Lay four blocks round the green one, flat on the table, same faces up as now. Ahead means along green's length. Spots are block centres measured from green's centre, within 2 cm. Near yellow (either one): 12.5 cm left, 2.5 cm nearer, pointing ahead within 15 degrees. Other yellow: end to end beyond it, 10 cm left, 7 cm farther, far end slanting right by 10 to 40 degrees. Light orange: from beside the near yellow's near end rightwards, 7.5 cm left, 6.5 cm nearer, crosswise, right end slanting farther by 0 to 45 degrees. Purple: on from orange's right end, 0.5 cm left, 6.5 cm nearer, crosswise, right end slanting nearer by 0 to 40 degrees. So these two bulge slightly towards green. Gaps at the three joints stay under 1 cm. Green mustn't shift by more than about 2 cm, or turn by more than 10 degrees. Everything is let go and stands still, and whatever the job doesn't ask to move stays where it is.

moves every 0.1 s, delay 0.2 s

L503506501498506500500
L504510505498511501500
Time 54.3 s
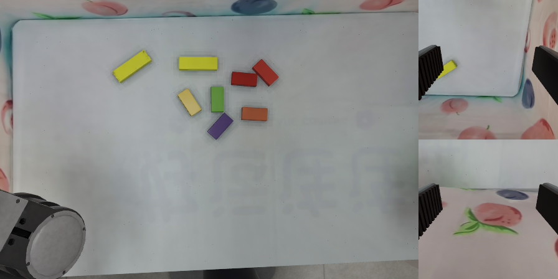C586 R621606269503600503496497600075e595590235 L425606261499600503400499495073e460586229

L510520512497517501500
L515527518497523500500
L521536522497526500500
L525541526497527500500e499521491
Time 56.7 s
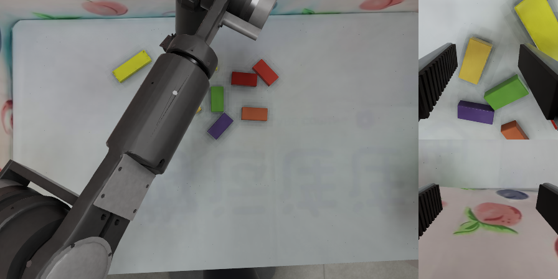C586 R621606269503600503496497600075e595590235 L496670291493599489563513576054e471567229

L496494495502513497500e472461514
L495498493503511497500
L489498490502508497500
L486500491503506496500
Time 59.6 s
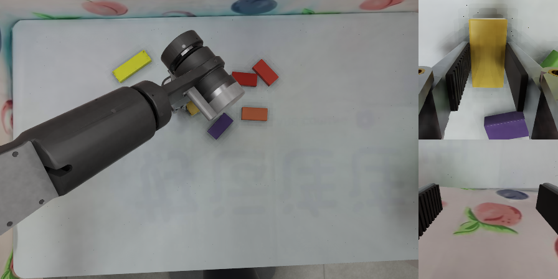C586 R621606269503600503496497600075e595590235 L496684283500600499585501553029e451550236

L500490500500500500507
L500479500
L500473500501506500500
L499473499501511500500
L499483496500519500500e484493502
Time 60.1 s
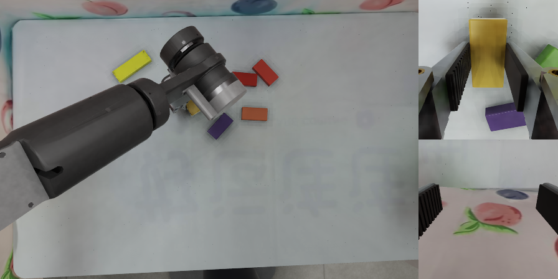C586 R621606269503600503496497600075e595590235 L497677282500600499586501550029e449547236

L499493494500526500500e483502503
L499500489499531499500
L498500488499535500500
L498500488500539500500
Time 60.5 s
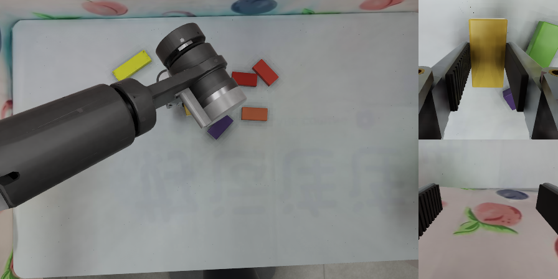C586 R621606269503600503496497600075e595590235 L496672280500600500599500514029e444544237

L498501487500541500500
L497500486499542500500
L498500486499542500500e482509503
L498500487500540499500e482509502
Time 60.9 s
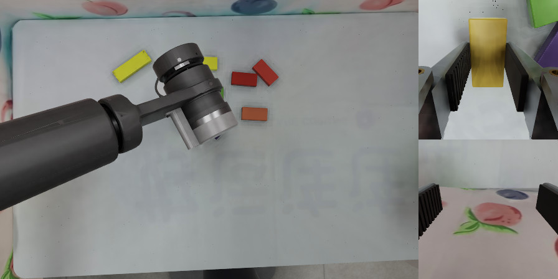C586 R621606269503600503496497600075e595590235 L495672276499600500592501460029e439544238

L498502486499538499500
L497501489499534500500
L499501490500530500500
L499506492500523500500
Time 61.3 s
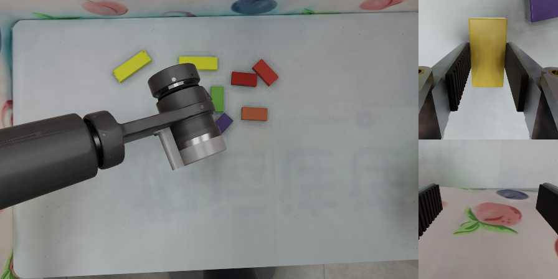C586 R621606269503600503496497600075e595590235 L495673271499600500552500415029e433547238

L499511494499517500500
L499512496500509500500
L500511498500503500500
L499506499
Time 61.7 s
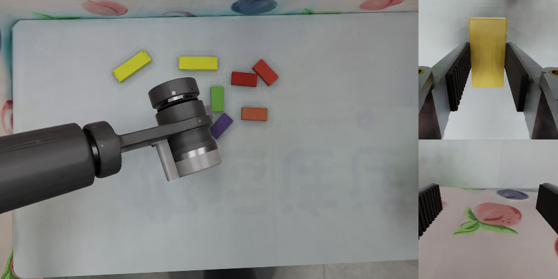C586 R621606269503600503496497600075e595590235 L494676268499600500521500402029e431549238

L500503499
hold
hold
hold
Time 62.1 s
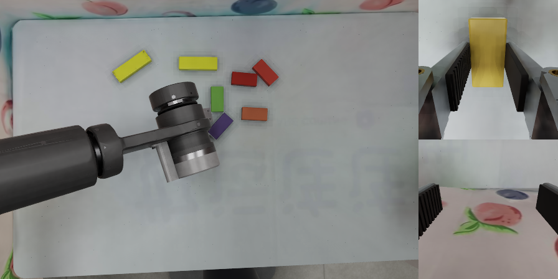C586 R621606269503600503496497600075e595590235 L494677267499600499520500402029e431551238

hold
L500504500
L499509500
L499512499
L500513499
L500509499
L500505499
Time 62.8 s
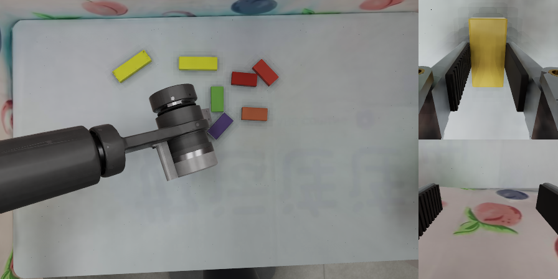C586 R621606269503600503496497600075e595590235 L494681268499600500521500402029e432553238

L500502500500500500523
L500501500500500500523
L500501500500500500518
L500500500500500500505
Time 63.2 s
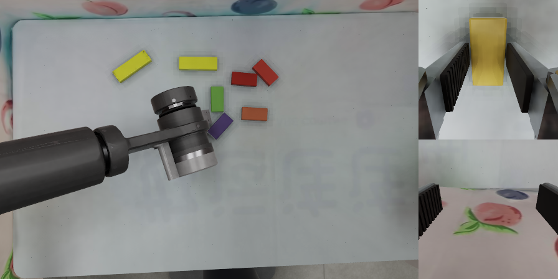C586 R621606269503600503496497600075e595590235 L494683267499600499521500402046e432554239

hold
hold
L501493502
L502485503
L507477502500495500500
